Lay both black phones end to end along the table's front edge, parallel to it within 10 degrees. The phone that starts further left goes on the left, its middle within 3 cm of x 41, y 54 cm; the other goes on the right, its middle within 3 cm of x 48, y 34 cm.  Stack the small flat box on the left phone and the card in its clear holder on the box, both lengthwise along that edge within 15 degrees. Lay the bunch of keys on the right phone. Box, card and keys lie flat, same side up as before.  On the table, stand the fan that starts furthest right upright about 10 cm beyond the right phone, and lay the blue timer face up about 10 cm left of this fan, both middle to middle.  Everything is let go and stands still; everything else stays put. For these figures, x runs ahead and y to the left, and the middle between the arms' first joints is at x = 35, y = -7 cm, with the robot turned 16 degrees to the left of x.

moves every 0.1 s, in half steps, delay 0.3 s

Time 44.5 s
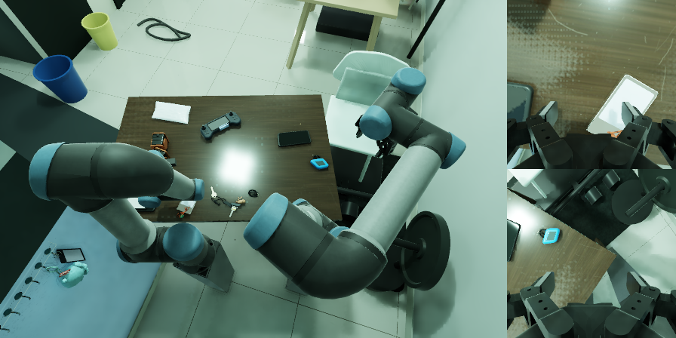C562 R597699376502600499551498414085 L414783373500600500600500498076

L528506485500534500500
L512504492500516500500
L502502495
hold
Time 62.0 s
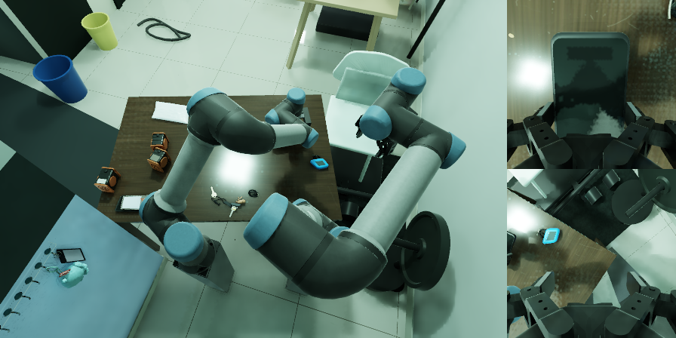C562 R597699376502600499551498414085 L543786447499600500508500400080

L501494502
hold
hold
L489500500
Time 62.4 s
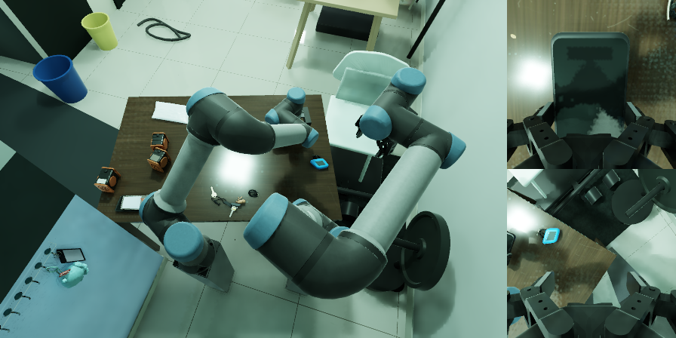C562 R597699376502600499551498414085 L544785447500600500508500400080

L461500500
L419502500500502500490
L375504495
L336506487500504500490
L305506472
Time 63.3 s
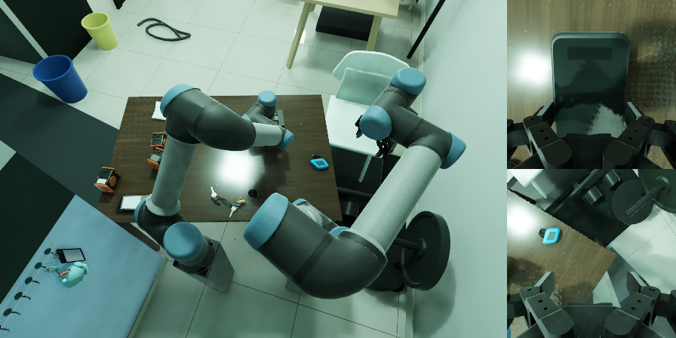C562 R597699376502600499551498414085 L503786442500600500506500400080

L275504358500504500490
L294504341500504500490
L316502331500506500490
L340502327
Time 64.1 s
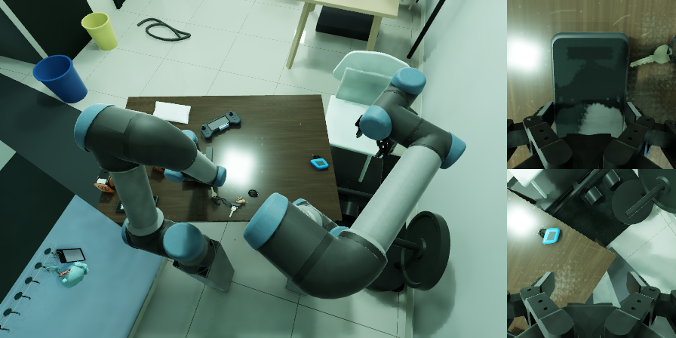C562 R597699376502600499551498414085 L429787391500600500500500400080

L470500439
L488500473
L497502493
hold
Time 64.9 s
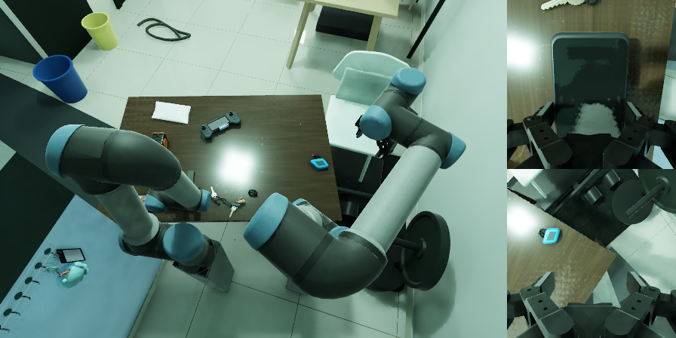C562 R597699376502600499551498414085 L418787370500600500499500400080

L494532487
L491550480
L490546478
L494524487
L498506495
hold
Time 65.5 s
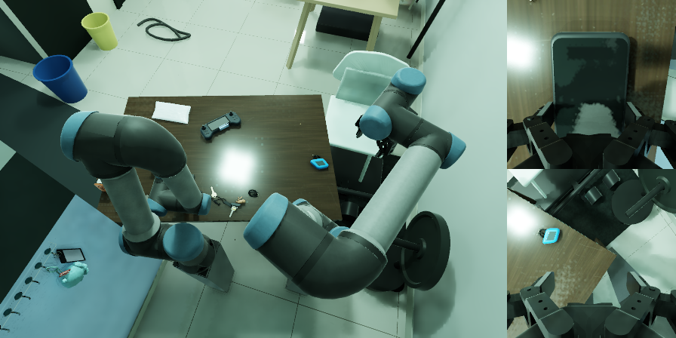C562 R597699376502600499551498414085 L417794368500600500499500400080

hold
hold
L500500500500500500514
L500500500500500500506
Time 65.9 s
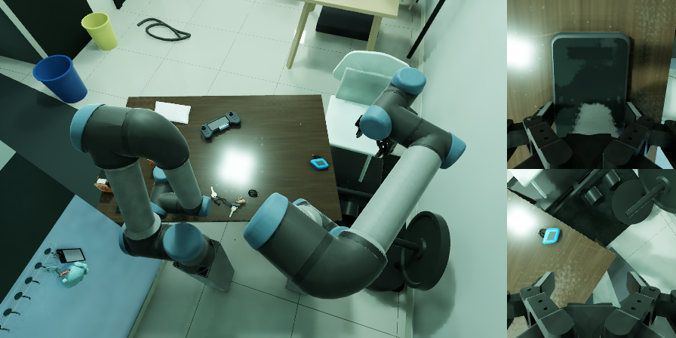C562 R597699376502600499551498414085 L416795367500600500499500400080

L500474500500500500506
L500448500
L538426502500500500477
L575424501500500500477
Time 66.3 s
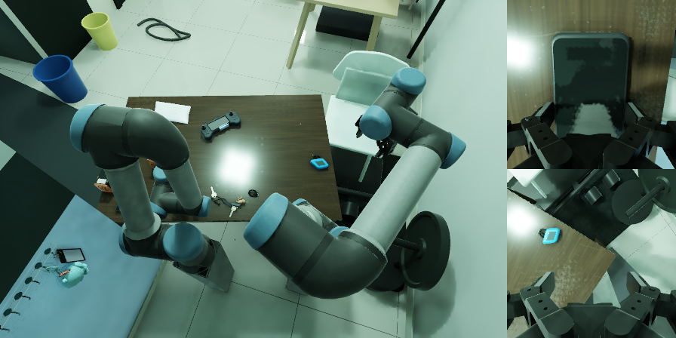C562 R597699376502600499551498414085 L416794367500600500499500400085

L567450502502500499478
L529478502502500499492
hold
hold
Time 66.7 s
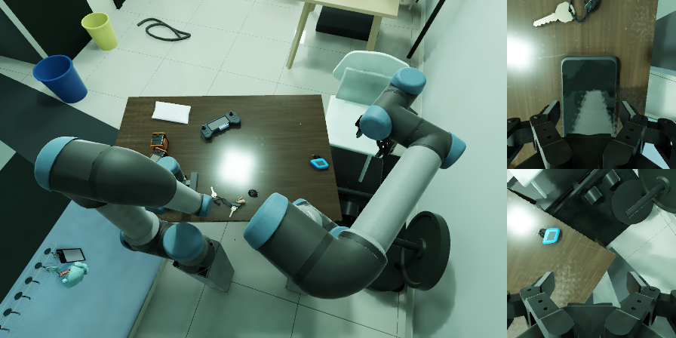C562 R597699376502600499551498414085 L425781367500600500499500400062

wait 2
L509498505
L532500512
L565502523
L599504530
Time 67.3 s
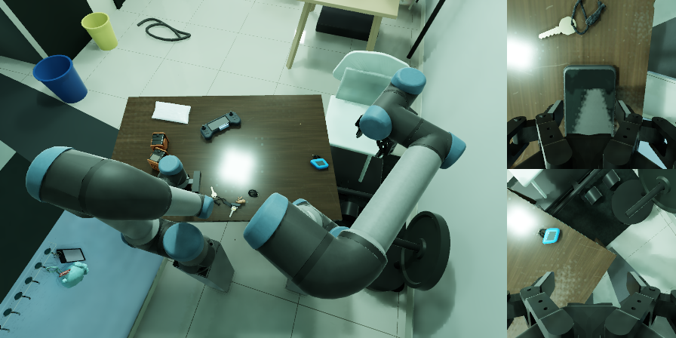C562 R597699376502600499551498414085 L426781367500600500499500400062

L627504528
L646506517
L657508503
L657508488
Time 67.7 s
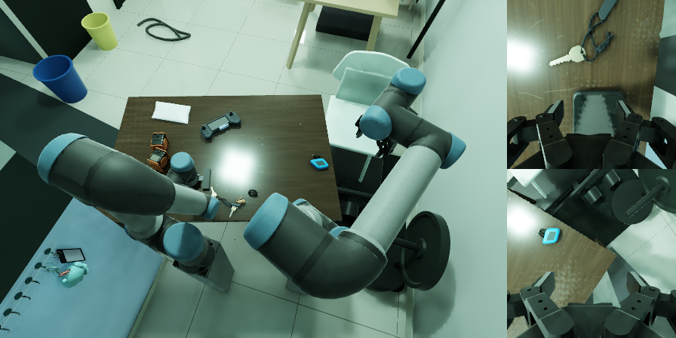C562 R597699376502600499551498414085 L441782371500600500499500400062

L647508475500502500500
L627508466
L599506466
L562504476
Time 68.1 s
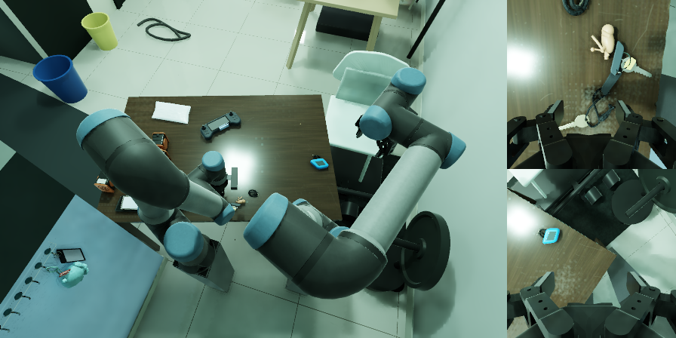C562 R597699376502600499551498414085 L469783370500600500499500400062

L528502489
L508502499
hold
hold
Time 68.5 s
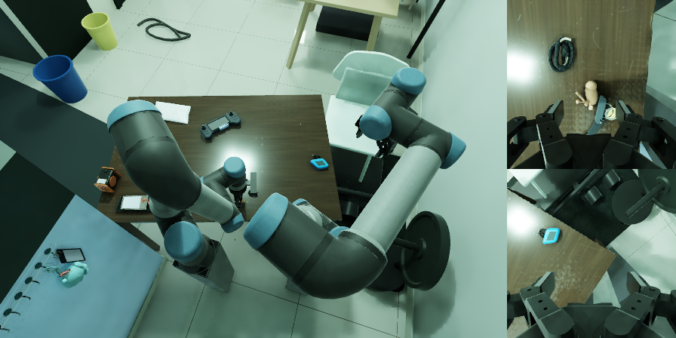C562 R597699376502600499551498414085 L482784365500600500498500400062

hold
L503512501
L503536501
L501558497
L496556495
L496530495
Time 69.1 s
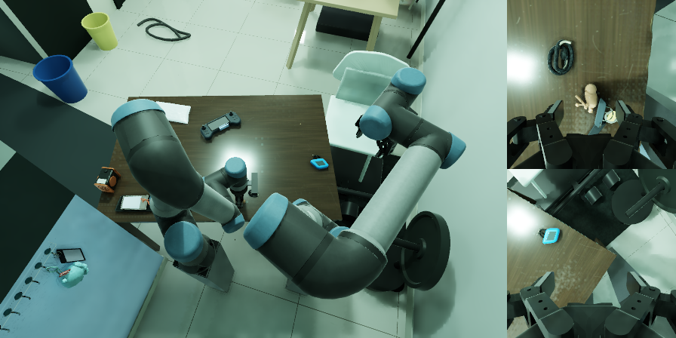C562 R597699376502600499551498414085 L483786365500600500498500400062

L497510497
L497500499
hold
hold
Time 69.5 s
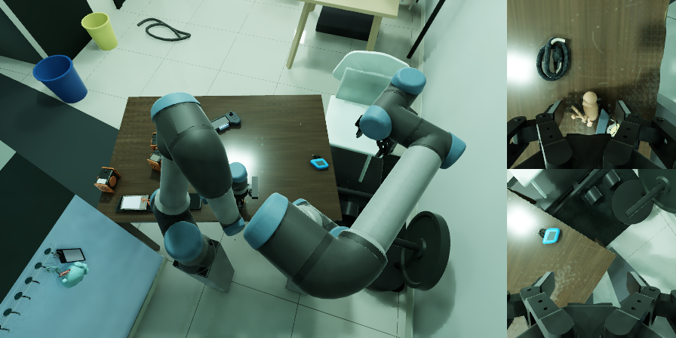C562 R597699376502600499551498414085 L483793365500600500498500400062

hold
L498498501500502500462
L498496501500502500462
L498490501500502500463
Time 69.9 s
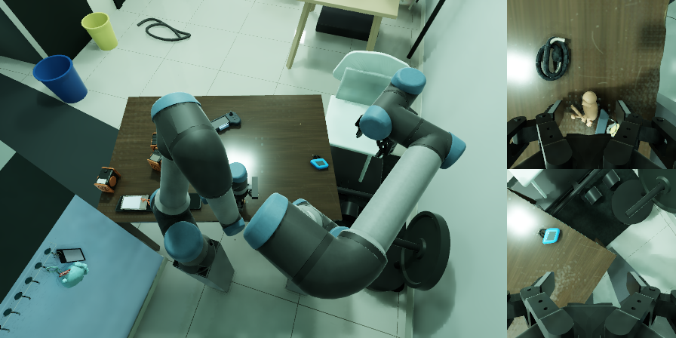C562 R597699376502600499551498414085 L483793365500600500498500400062

L500486500500500500477
L462460504500502500482
L425438510500504500482
L436448509502502499482
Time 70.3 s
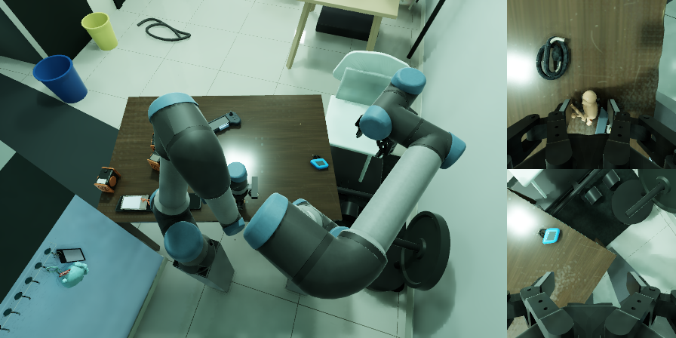C562 R597699376502600499551498414085 L483792365500600500497500400043

L474478505
hold
hold
hold
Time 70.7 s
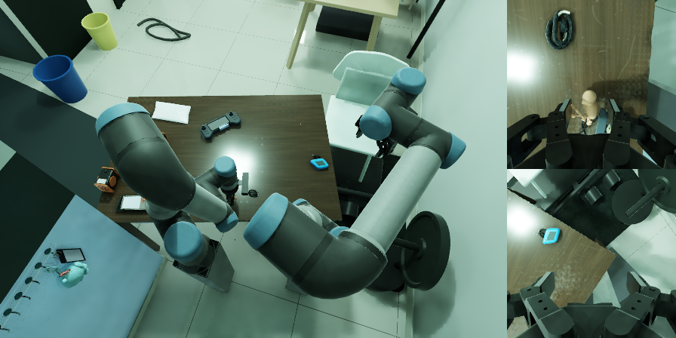C562 R597699376502600499551498414085 L473784366500600500496500400043

L493500503
L473500512
L443498524500502500490
L414496533
L392494534
L376494528500502500490
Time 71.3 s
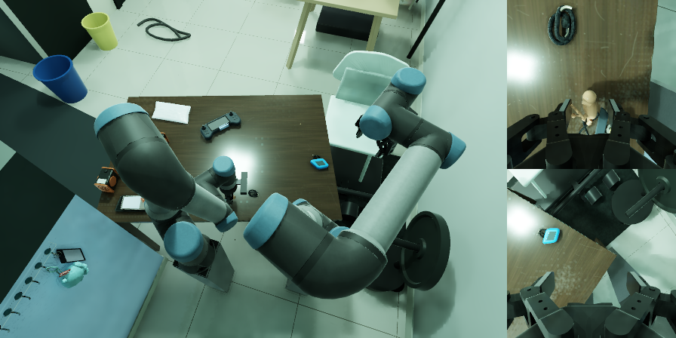C562 R597699376502600499551498414085 L469784368500600500496500400043

L370492518
L369492507500504500490
L378492496
L392494490
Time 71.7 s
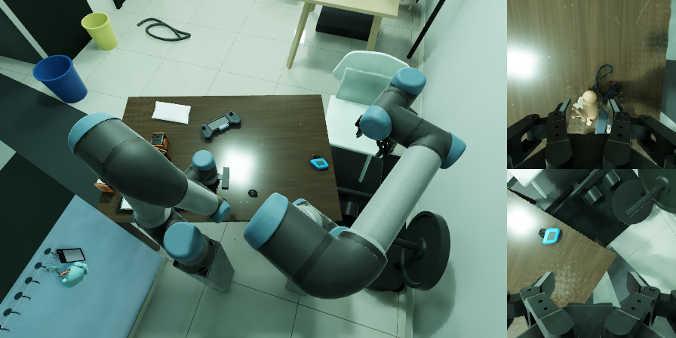C562 R597699376502600499551498414085 L448783373500600500494500400043

L417494487
L448496491
L478498495
L496500500
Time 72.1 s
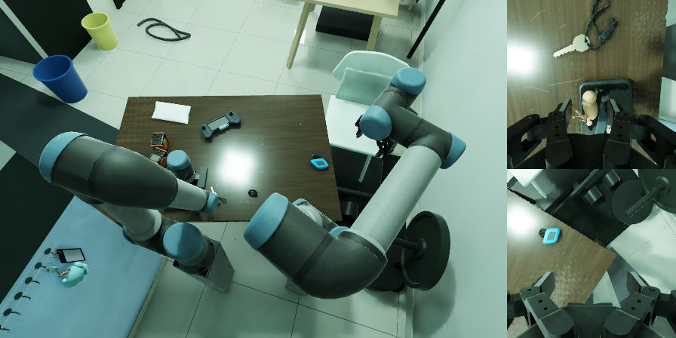C562 R597699376502600499551498414085 L428782372500600500493500400043

hold
hold
hold
L496508502
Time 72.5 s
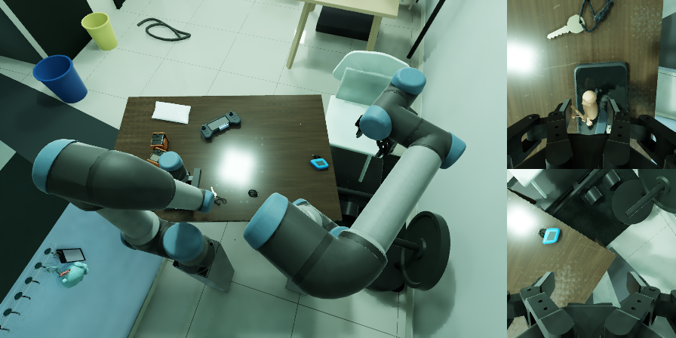C562 R597699376502600499551498414085 L425782371500600500493500400043

L487530500
L479548497
L479546492
L489524494
L496508495
hold
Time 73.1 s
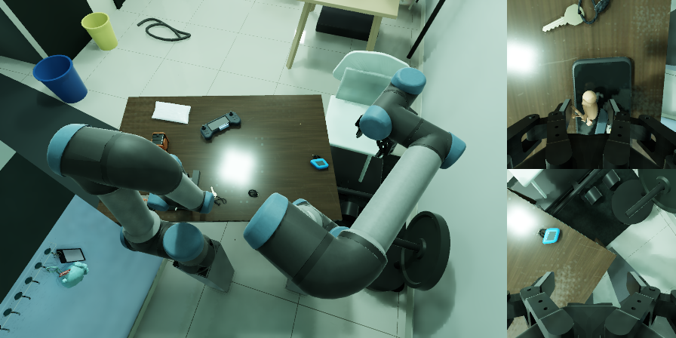C562 R597699376502600499551498414085 L422788371500600500493500400043

hold
hold
L499500498498502501515
L499500498498502501515
L500474500500502500515
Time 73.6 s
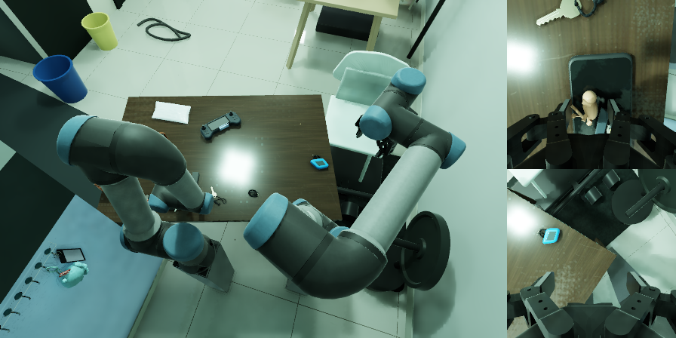C562 R597699376502600499551498414085 L422789371500600500493500400043

L501450502502500499508
L528416509502516499520
L553404515500532500520
L547430516502528499521
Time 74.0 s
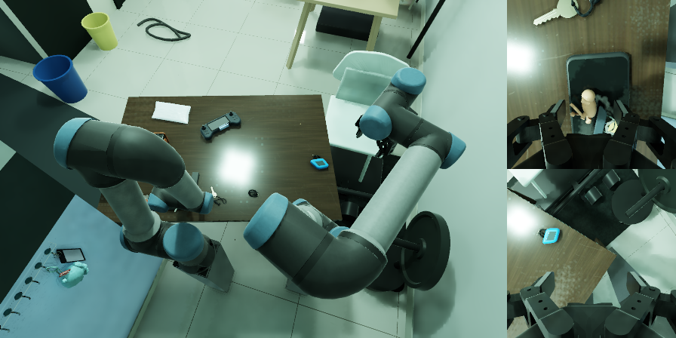C562 R597699376502600499551498414085 L422785370500600500492500400058

L520468511502512499511
L502498504
hold
hold
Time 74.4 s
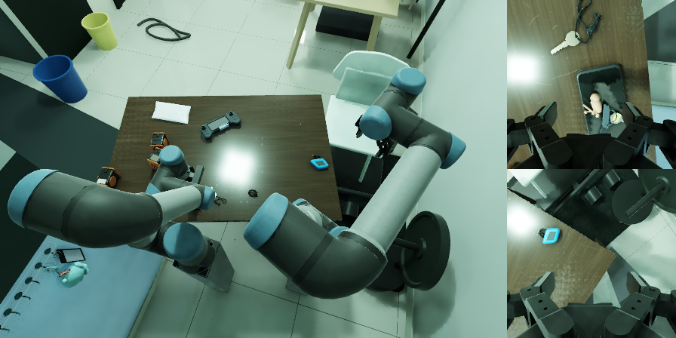C562 R597699376502600499551498414085 L428773372500600500479500402078

hold
L506498508
L525492530500506500500
L551486565500512500500
L584480598500518500500
L616480621498524501500
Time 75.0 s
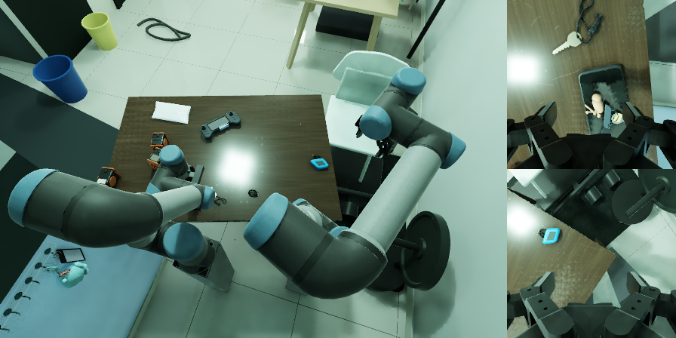C562 R597699376502600499551498414085 L429773374500600500478500402078

L651480634498528501500
L686486638498532501500
L717494634500534500500
L745504619500536500500
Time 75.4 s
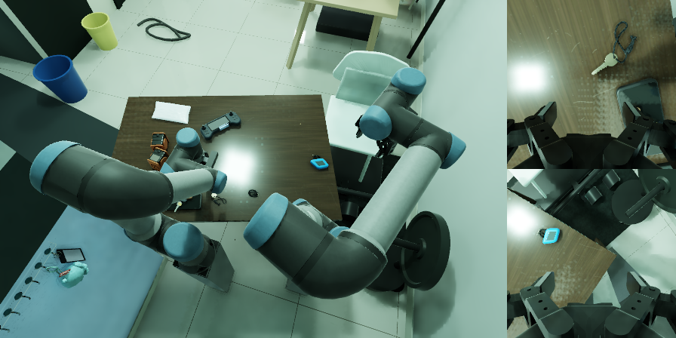C562 R597699376502600499551498414085 L449769394500600500464500407078

L766514597500536500500
L781524572500536500500
L785534542500536500500
L781544513498536501500
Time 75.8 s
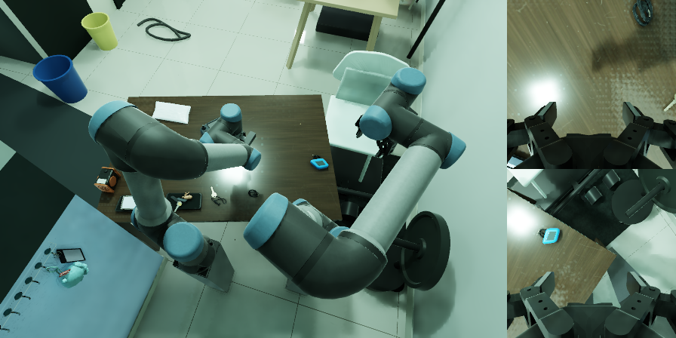C562 R597699376502600499551498414085 L492769417500600500445500417078

L764550487498532501500
L740552468499530503500
L708550454501526502500
L669546452500522500500
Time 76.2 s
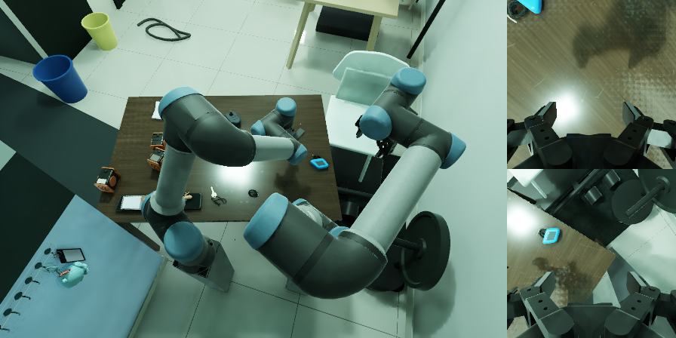C562 R597699376502600499551498414085 L543775422500600500427500431078

L623538457500516500500
L574526471498510501500
L532514483
L506508495
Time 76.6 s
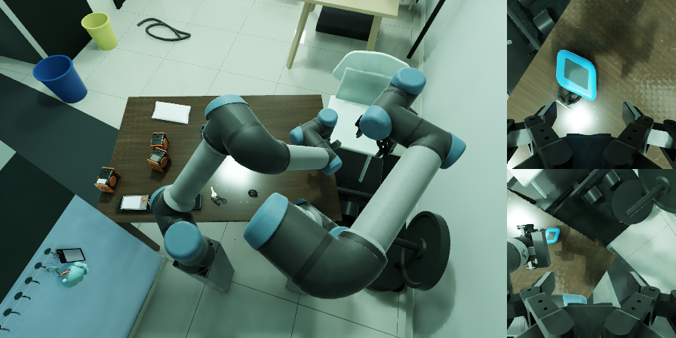C562 R597699376502600499551498414085 L576783414501600500418501443078

L499504498
L499504498
L499504498
hold
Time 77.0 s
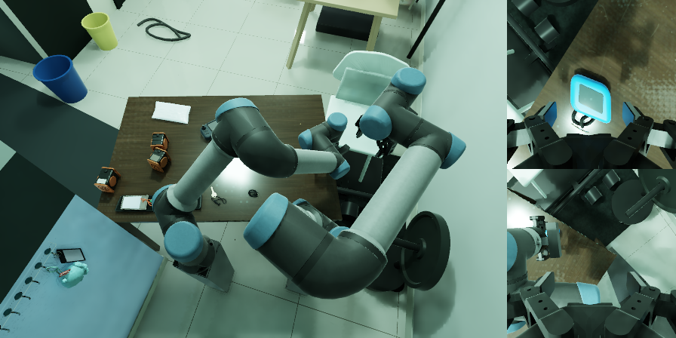C562 R597699376502600499551498414085 L580784412500600499417500444078

hold
hold
L500520500
L501556497500502500500
L501570497
L500548496
L499516498
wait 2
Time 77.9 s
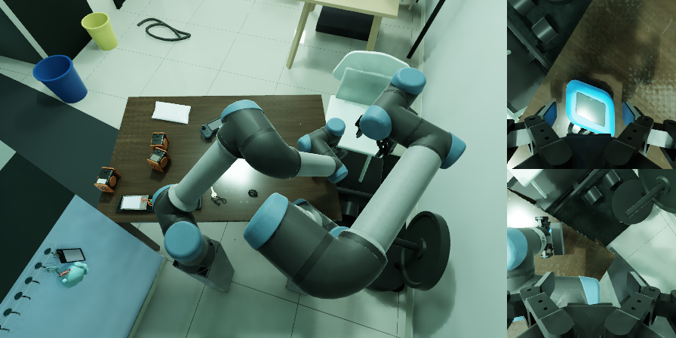C562 R597699376502600499551498414085 L580794412500600499417500445078

hold
L498496501500500500461
L498490501500500500461
L500478500500500500461
L500468500502500499476
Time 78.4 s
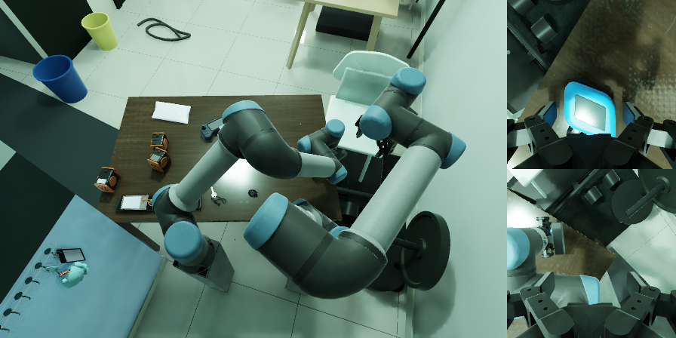C562 R597699376502600499551498414085 L580794412500600499417500445078

L464444499502500499482
L426426496502500499482
L437440498500500500482
L474468501
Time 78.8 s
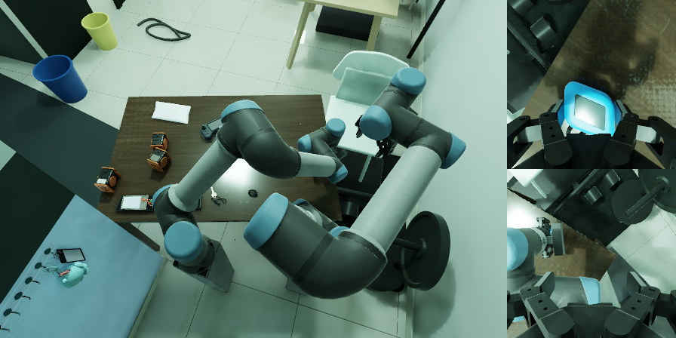C562 R597699376502600499551498414085 L579790411499600500416499445056

L502490504
L500492504
L500492504
L500492504
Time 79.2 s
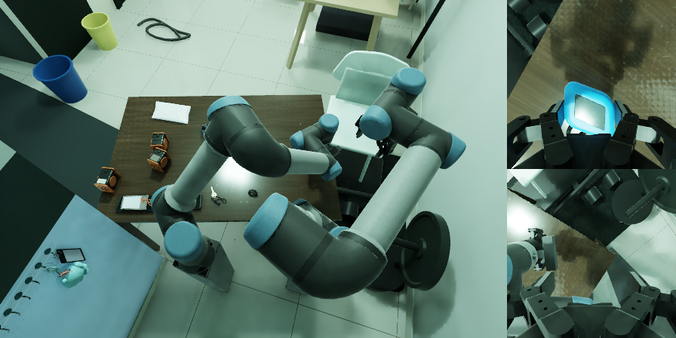C562 R597699376502600499551498414085 L571784410499600499416499445056

L501492502
L501494502
L501496502
hold
hold
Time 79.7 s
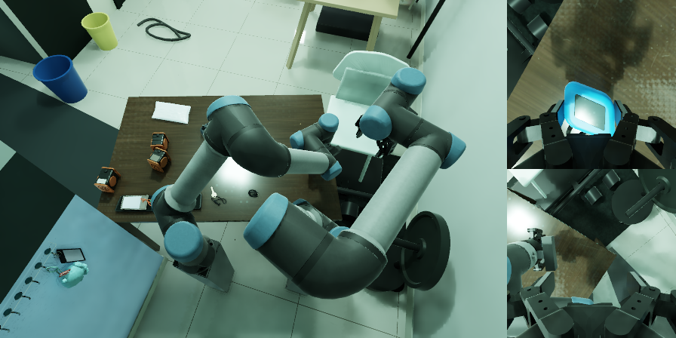C562 R597699376502600499551498414085 L571783411499600500416499445056

L485496511500498500490
L443488539500490500490
L380478574500478500490
L311468601502468499490
L251462609502458499490
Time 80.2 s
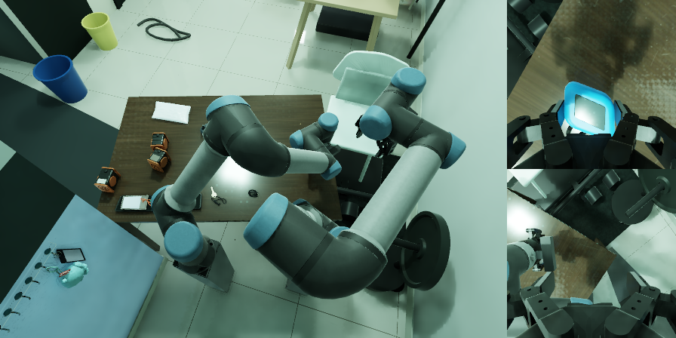C562 R597699376502600499551498414085 L568782413499600500417499444056

L201460601500450500490
L296474560499466498490
L278474537500464500490
L236472514500458500490
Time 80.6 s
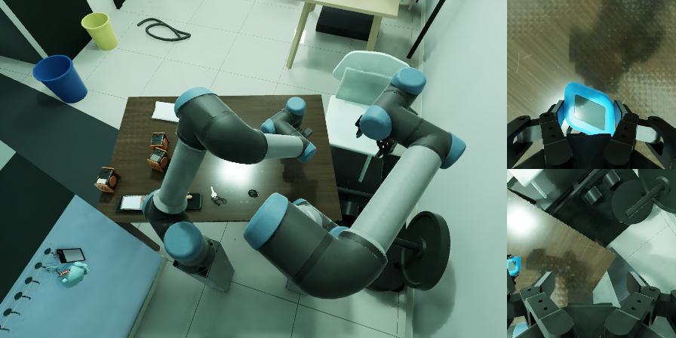C562 R597699376502600499551498414085 L526776432500600500434500425056

L267476509500462500490
L274480482500462500490
L255482453500456500490
L286484455500462500490
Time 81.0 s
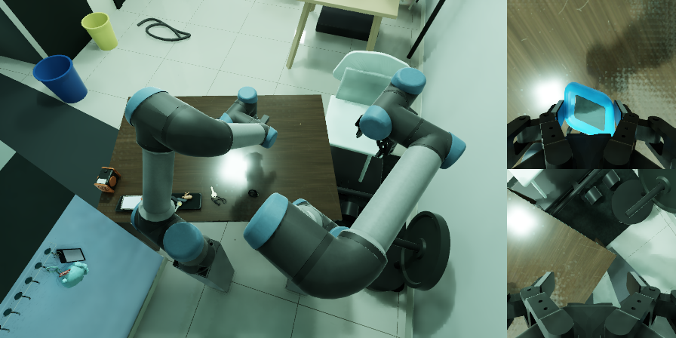C562 R597699376502600499551498414085 L481770437500600500455500411056

L310488435500464500490
L313492412500462500490
L268490377500452500490
L324494383500460500490
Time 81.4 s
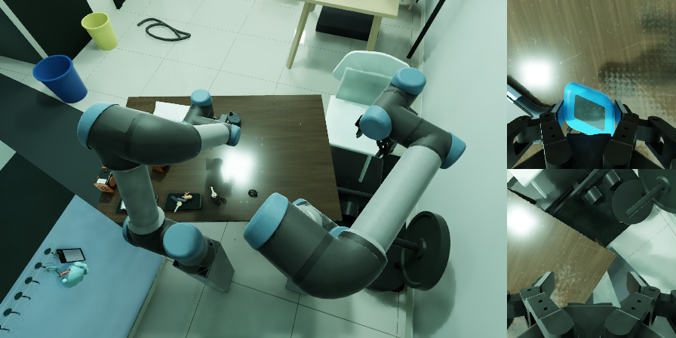C562 R597699376502600499551498414085 L448768430500600500474500403056

L374498401500470500490
L426500435500482500490
L469502470500492500490
L494502492
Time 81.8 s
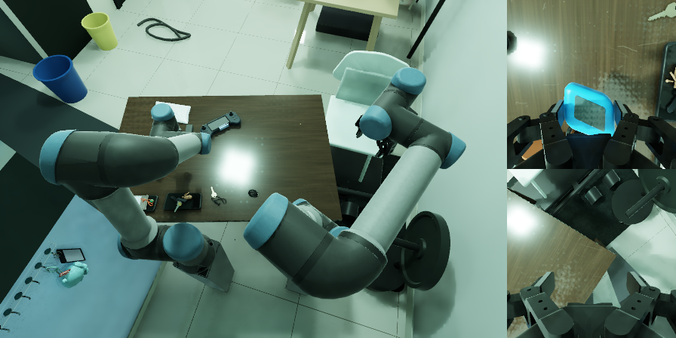C562 R597699376502600499551498414085 L412766409500600500502500400056

hold
hold
hold
hold
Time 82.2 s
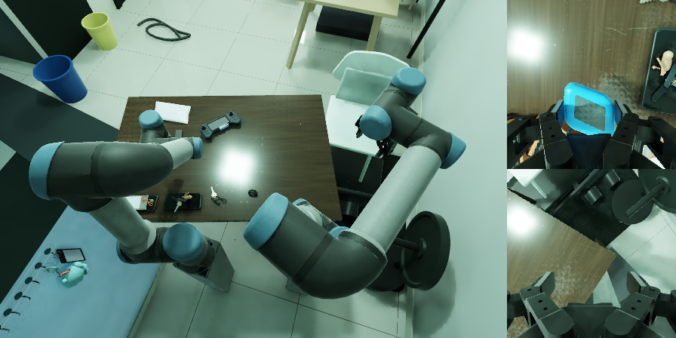C562 R597699376502600499551498414085 L408766405500600500505500400056

L497518497
L482560490
L469608475
L459634459
L462626449
L472588458
L487544475
